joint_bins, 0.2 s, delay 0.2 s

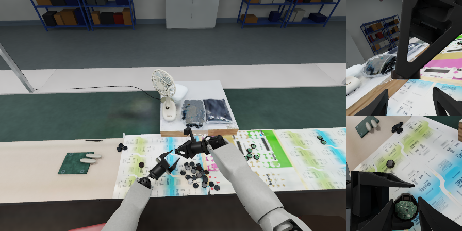R joints -22 -11 27 64 -11 -34 50, 635 34 143, 20 82 -54, 76 -47 -44, 29. L joints 11 11 -22 -54 -5 -45 19, 629 51 112, 69 -71 11, -64 -67 -37, 52. Torso joints -205. Base. Camera 158 62 900, 69 0 -72, 0 -100 0

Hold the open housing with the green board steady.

128 129 129 126 128 130 128 53 128 128 128 128 128 128 128 148 128 128 128 128
